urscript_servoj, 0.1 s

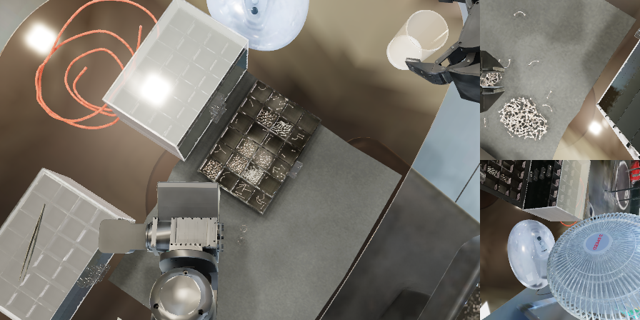R joints 81 -23 -23 -136 -26 4 5, 196 -349 234, 82 10 -56, 14 -99 4, 105. L joints -25 32 -76 -95 126 -6 73, 301 78 42, 1 0 -100, 53 -84 0, 14. Camera 234 52 976, 9 -13 -99, -84 -55 0
servoj([1.4124, -0.4002, -0.3974, -2.3801, -0.4619, 0.0726, 0.0787]) # right
rq_move(0) # right
servoj([-0.4362, 0.5644, -1.3200, -1.6544, 2.2050, -0.1131, 1.2767]) # left
rq_move(221) # left

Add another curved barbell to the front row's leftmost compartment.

servoj([-0.4273, 0.5841, -1.2994, -1.6399, 2.2211, -0.1259, 1.2553]) # left
rq_move(220) # left
